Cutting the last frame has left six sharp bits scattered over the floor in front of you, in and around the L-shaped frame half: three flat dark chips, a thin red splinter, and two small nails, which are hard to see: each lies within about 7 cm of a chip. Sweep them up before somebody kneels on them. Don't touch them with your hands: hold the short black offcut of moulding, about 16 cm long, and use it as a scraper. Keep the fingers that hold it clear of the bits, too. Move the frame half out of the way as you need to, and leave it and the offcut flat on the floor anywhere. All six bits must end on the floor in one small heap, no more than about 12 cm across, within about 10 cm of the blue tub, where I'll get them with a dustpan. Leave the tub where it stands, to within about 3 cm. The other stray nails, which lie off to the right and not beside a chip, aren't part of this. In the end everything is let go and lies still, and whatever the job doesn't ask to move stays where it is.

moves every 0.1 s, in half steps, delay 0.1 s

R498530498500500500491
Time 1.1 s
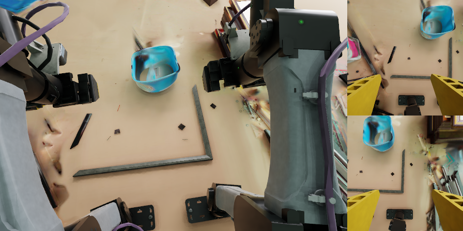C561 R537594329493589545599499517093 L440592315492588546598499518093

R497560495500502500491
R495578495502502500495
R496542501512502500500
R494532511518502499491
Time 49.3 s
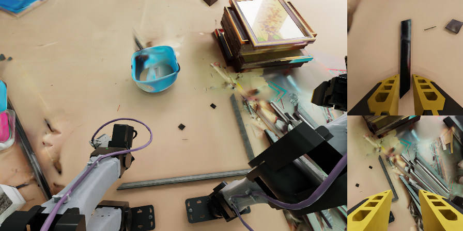C561 R602602318512589544596501472045 L446668295459589521569515571021

L494506519508494501490
L494506519508496501490
L494506519508496501490
L494506519508496501490
L493508527506496499490
L490506535506496499490
L497502540505496497490
L503498539503496496490
L515496541501496494490
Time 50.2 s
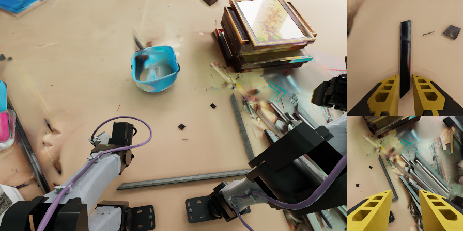C561 R602602318512589544596501472045 L445668297458588521568515572021

L522498549499496492490
L533494553499498492490
L543496553500498490490
L547496557501498492490
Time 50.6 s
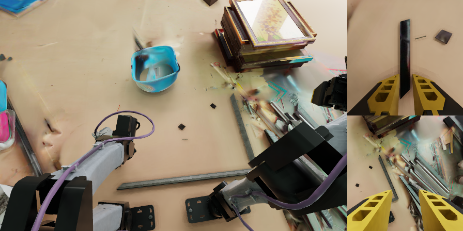C561 R602602318512589544596501472045 L448668302458589519568516572021

L547494557501496492490
L543490553501496494490
L543490553501494496490
L541490552
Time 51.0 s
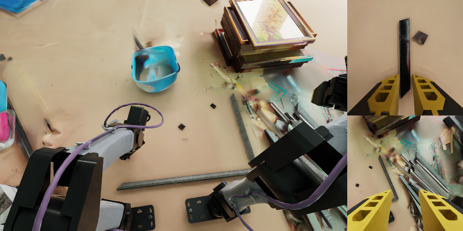C561 R602602318512589544596501472045 L455668309462590520569514571021

L537494551
L536494551
L534496551
L535500553
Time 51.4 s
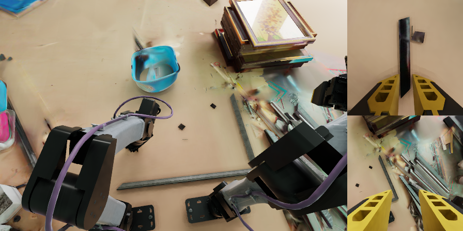C561 R602602318512589544596501472045 L462668316463591519569513572021

L535502553
L537502555
L537502553
L539498556
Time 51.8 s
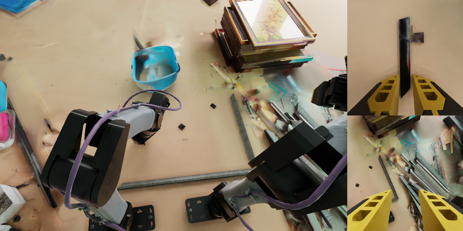C561 R602602318512589544596501472045 L468668323463591519568513572021

L537496553
L537498553
L536498551501498504490
L534496551
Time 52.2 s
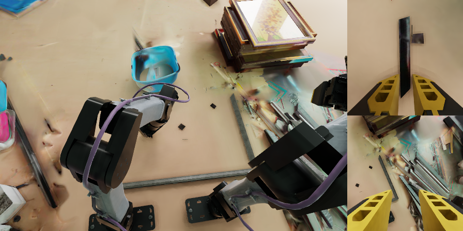C561 R602602318512589544596501472045 L475668330464591519568512572021

L534494549
L534498551
L534496551499498506490
L520496536499498506490
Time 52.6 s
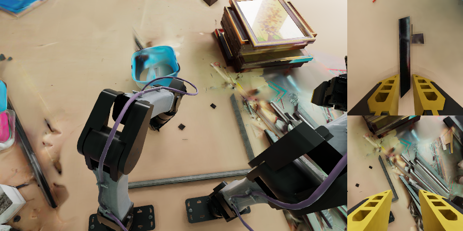C561 R602602318512589544596501472045 L481668337464591520569511572021

L516500533499498506490
L513502529499498508490
L516502533501500508490
L511502526501500506490
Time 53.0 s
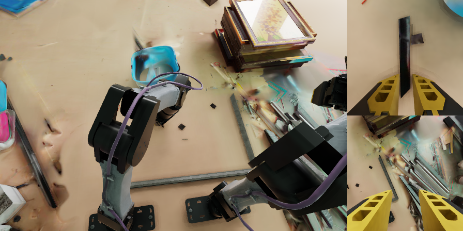C561 R602602318512589544596501472045 L485669341464591519569511572021

L508504524501500506490
L506508523501498506490
L510510526501498506490
L511510526501498506490
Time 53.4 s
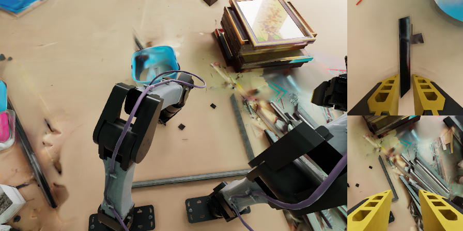C561 R602602318512589544596501472045 L487669343464591520569512571021

L511510528501498506490
L511510528501498506490
L508510524
L503514517501500506490
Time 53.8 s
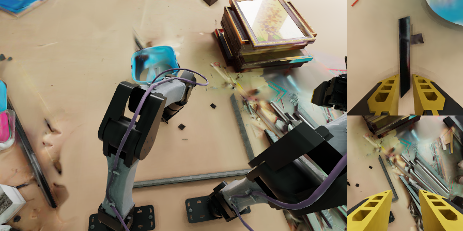C561 R602602318512589544596501472045 L489669345464591520569512571021

L499512514
L499512514501500506490
L500500500500500500490
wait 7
L492474490
L481448480
L466428474
L454410473502502502490
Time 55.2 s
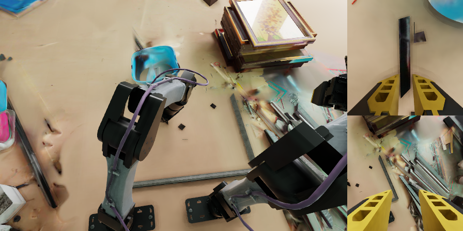C561 R602602318512589544596501472045 L489667343466592518569512571021

L430420483505514505490
L405442485505522507490
L398462490504528509490
L403470507509532508490
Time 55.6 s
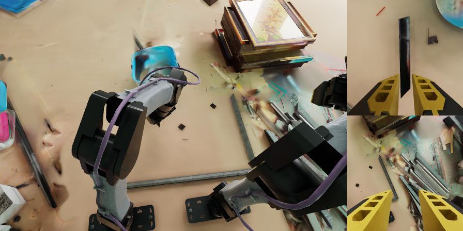C561 R602602318512589544596501472045 L480660336467593517573513567021

L413470519513536504490
L414468525518538503490
L410468526520540504490
L410466528519540506490
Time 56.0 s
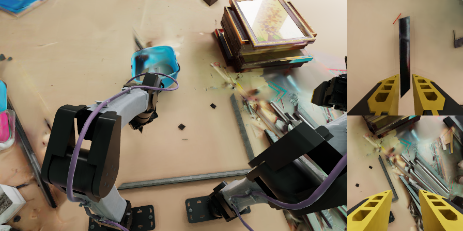C561 R602602318512589544596501472045 L465660331470593519581515556021

L411466531519542506490
L411466531519542506490
L409466530521542506490
L408466528521542508490
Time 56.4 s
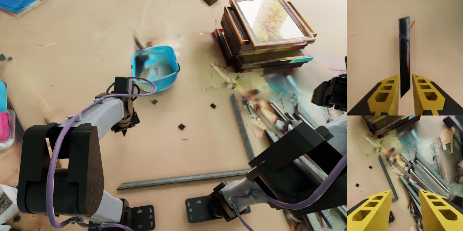C561 R602602318512589544596501472045 L451660329475594524590513543020

L408470528521546508490
L409474530521546510490
L427474534521542510490
L452484538521532510490
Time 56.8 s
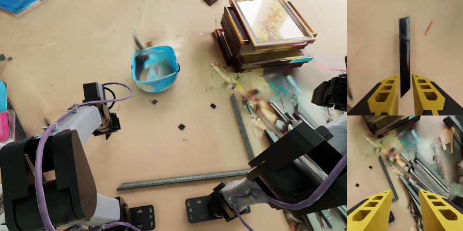C561 R602602318512589544596501472045 L437661326481594528595511528020

L474498540521522510490
L487510540519514509490
L489516539517508509490
L487514540517504509490
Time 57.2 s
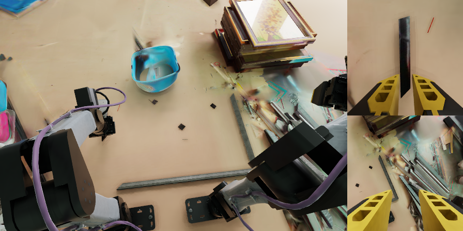C561 R602602318512589544596501472045 L435664326483593532598511519021

L487510538517502509490
L491502541517502509490
L491500541515502507490
L491502537513500506490
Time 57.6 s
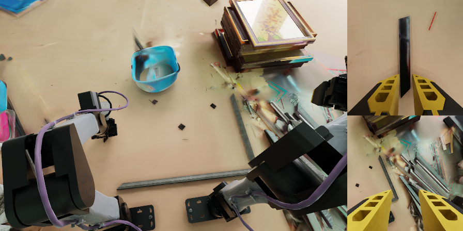C561 R602602318512589544596501472045 L435668327483593534598511518021

L492506531511498506490
L495510528509498506490
L494508523509498506490
L493506519507498505490
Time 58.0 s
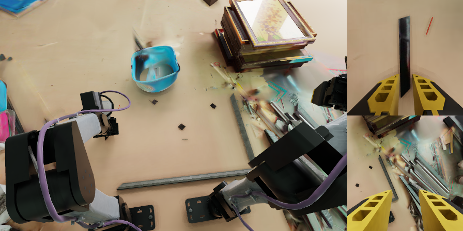C561 R602602318512589544596501472045 L436668329483591537598512517021

L491506519505498505490
L491506517505498505490
L491506517505498505490
L491506517505498505490
L491506517505498505490
L491506517505498505490
L491506517506498503490
L493508527504498503490
L497510538
L503510537502496502490
